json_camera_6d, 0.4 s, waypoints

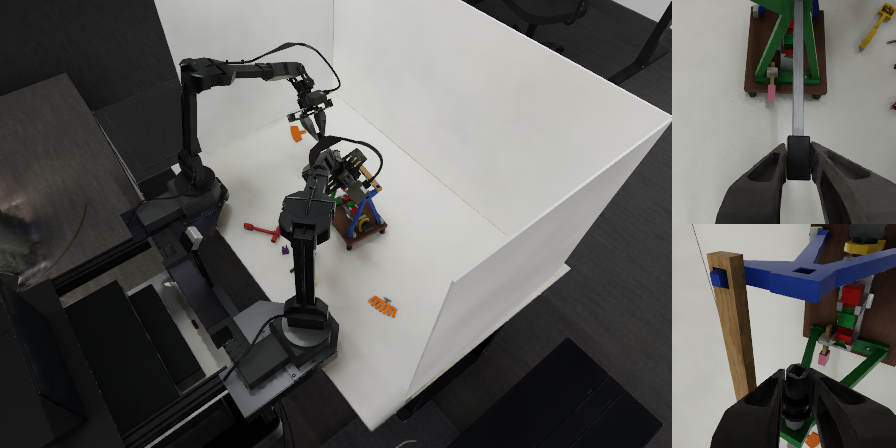R 49 -132 1343, 37 15 92, -72 67 18, 14. L -54 -279 1446, 34 90 28, -86 42 -30, 15. Camera 1231, 0 -58 -81
{"right": {"position": [0.049, -0.132, 1.343], "rotation": [0.584, 0.730, -0.356, -0.722, 0.667, 0.185], "gripper": 0.014}, "left": {"position": [-0.054, -0.279, 1.446], "rotation": [0.384, 0.139, -0.913, -0.858, 0.419, -0.298], "gripper": 0.015}}

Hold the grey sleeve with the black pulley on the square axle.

{"right": {"position": [0.049, -0.132, 1.343], "rotation": [0.584, 0.729, -0.356, -0.721, 0.668, 0.184], "gripper": 0.000}, "left": {"position": [-0.051, -0.276, 1.446], "rotation": [0.391, 0.153, -0.908, -0.859, 0.415, -0.300], "gripper": 0.000}}
